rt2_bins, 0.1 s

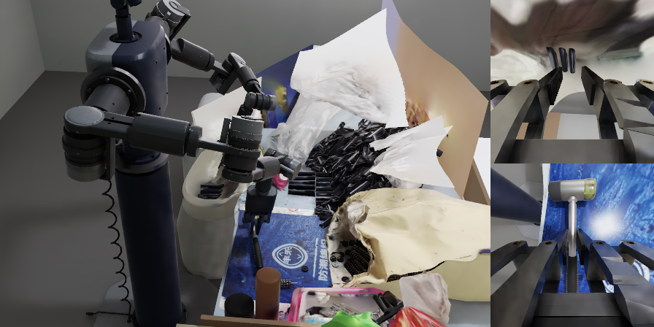R 379 -77 37, -13 18 -98, 97 21 -9, 12. L 217 280 14, -34 5 -94, -1 -100 -5, 30. Camera 502 -1497 1273, -9 82 -56, 99 11 0

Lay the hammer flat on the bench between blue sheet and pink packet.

0 130 133 137 128 129 118 255 128 128 128 128 128 128 144
